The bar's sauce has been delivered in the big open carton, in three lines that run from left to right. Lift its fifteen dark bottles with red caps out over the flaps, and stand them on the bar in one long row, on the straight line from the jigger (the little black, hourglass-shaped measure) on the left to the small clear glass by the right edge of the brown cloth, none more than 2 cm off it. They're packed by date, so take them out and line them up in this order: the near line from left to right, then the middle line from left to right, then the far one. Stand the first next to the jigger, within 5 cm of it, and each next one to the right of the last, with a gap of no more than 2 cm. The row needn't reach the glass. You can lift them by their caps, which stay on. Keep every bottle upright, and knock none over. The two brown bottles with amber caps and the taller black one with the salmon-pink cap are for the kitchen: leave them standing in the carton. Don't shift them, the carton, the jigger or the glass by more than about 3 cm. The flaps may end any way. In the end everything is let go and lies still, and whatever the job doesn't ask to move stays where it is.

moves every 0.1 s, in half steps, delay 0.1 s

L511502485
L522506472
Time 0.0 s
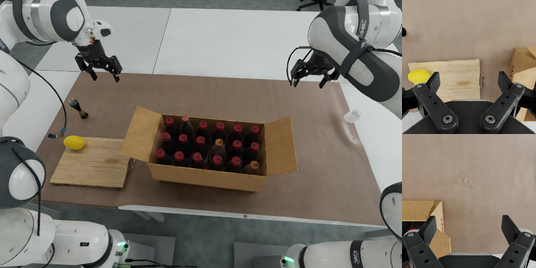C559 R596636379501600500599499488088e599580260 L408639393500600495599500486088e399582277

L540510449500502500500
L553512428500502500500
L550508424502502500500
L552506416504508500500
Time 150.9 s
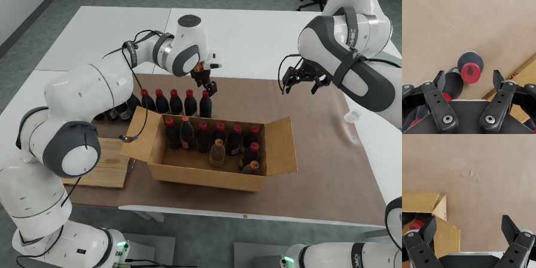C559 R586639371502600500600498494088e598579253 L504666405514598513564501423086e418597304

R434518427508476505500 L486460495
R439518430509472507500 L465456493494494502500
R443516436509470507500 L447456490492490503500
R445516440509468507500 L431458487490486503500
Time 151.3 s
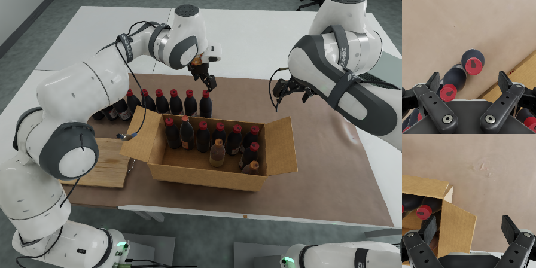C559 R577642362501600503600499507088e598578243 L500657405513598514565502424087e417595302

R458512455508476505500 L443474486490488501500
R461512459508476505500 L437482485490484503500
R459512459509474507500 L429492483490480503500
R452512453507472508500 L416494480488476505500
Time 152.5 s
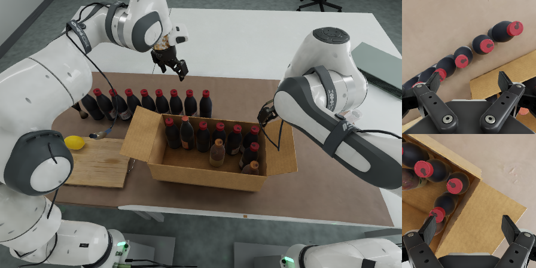C559 R561648347496600509590500543088e600579227 L468644403507599510585499447087e408587290

R446534446509468507500 L404504473488466505500
R445542442509468507500 L402504473488464503500
R445546442509468507500 L402504473488464503500
R460534455509478507500 L430508475490474501500
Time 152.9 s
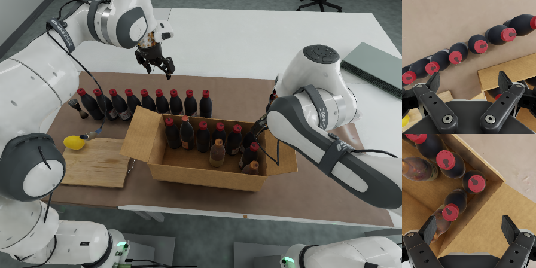C559 R553654341493599511582499557088e602580222 L453641402504600508592499461087e406585286

R471538464507484508500 L432508475490474501500
R480544473505488508500 L428508475490474503500
R482552477504490506500 L414508474488470503500
R485542481504492506500 L430508479490476501500
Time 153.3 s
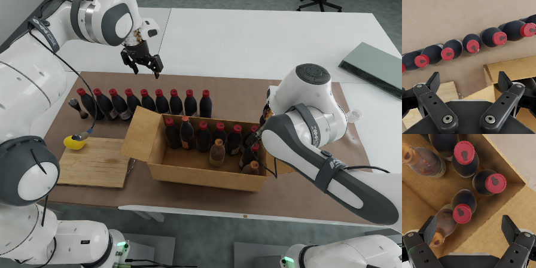C559 R550661337492599512579499562088e603581220 L442640400502600505596500472087e404584283

R487538483502494506500 L428506479490476501500
R487534487502496506500 L424506478490478501500
R489536491502498506500 L416504476490476501500
R489526491502498506500 L434506477492480501500
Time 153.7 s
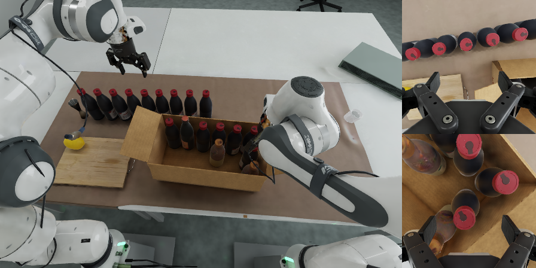C559 R550668336491599513578499563088e603581220 L430638399500600503598501482087e402583281

R487516493500498506500 L438506479494484498500
R487504493500496506500 L444506478494488498500
R486498495500496506500 L446508478494490498500
R486496497502498506500 L450508480494492498500
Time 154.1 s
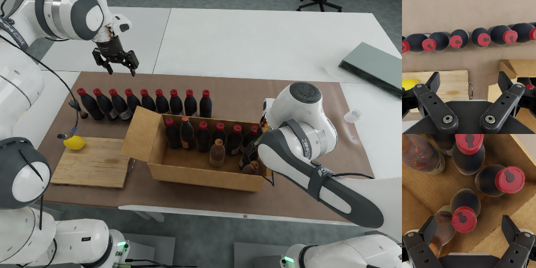C559 R550670336491599513578499563088e603581220 L421636398499600503599501489087e401582279

R486496497 L462510481494496498500
R490498495 L469512482494498498500
R494500494 L475512484494500498500
R498500496 L477512484494502498500
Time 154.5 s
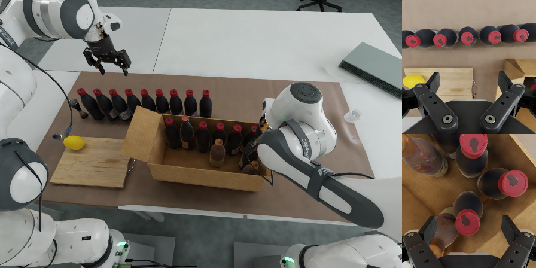C559 R548670336489599513577500563088e603581220 L415635397499600502600501491087e400582278

R500498496 L479512486494502496500
R502496496 L479512486494502496500
R502496498 L479512486494502496500
R502498498 L481514485494502498500
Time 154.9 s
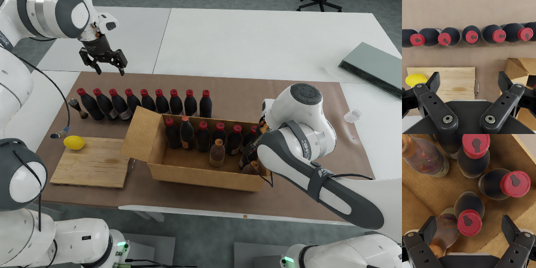C559 R548670336489598514577500564088e603581219 L412635397499600502600501491087e400582277

L487514487
L493514486
L497516488
L497516488
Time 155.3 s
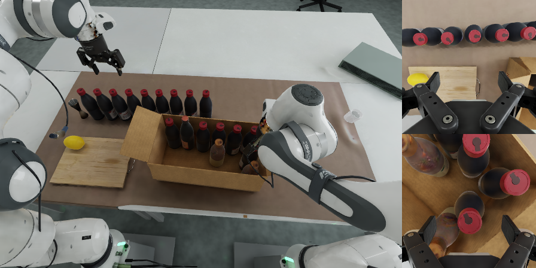C559 R548670335489598514577500564088e603581219 L411635397499600502600501491087e400582277

L497516488
L497516488
L497514490
L500508494
L500504496
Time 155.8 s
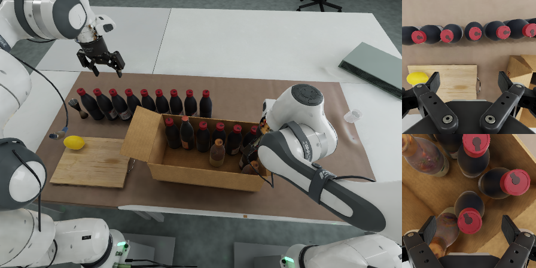C559 R548670335489598514577500564088e603581219 L410637395499600500600501490087e400582277

hold
hold
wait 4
R500500502498500500460
R500500502498500500460
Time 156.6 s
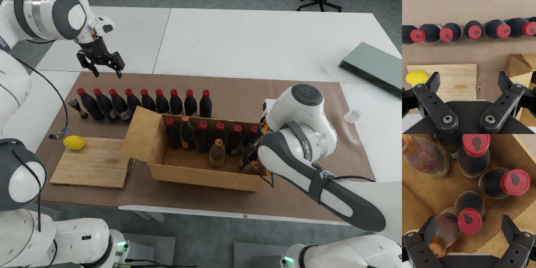C559 R548670335489598514577500564086e603581219 L410637395500600499600500490087e400581277

R500500502498500500460
R500500502498500498460
R500500502498500498460
R500500502498500498460
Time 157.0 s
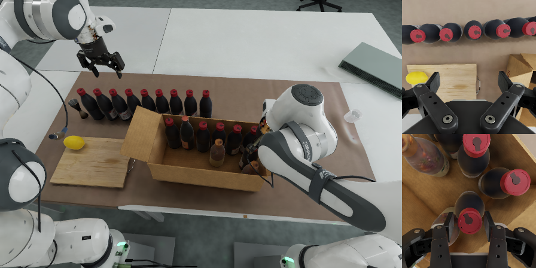C559 R548670335488598514577500564031e603581219 L410637395500600499600500490087e400581277

R500500502498500498469
R500500502498500498469
R500500502498500498469
hold
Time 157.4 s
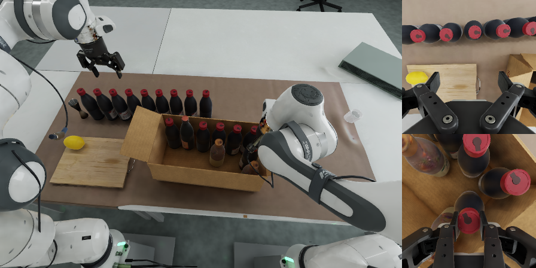C559 R548670335489598514577500564031e603581219 L410637395500600499600500490087e400581277

hold
hold
hold
R502484502
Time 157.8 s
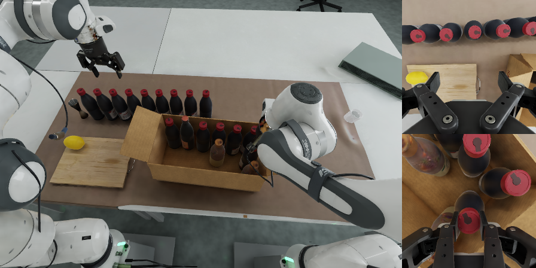C559 R548670335489599513577501564031e603581219 L410637395500600499600500490087e400581277

R502470500
R502434502
R500400506
R503362510506500502490
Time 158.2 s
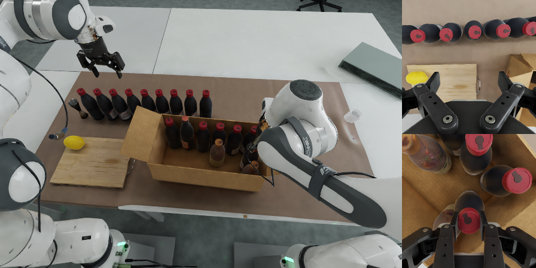C559 R548666334489599510577502564031e603581220 L410637395500600499600500490087e400581277

R505338510508500501490
R510324505508502501490
R514320503510502501490
R516322503510502499490
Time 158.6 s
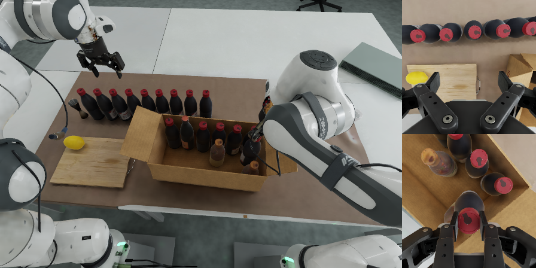C559 R546644335488599509576503565031e603581219 L410637395500600499600500490087e400581277

R514324503510504499490
R503330510508504497490
R489334517508506497490
R474354548506506498490
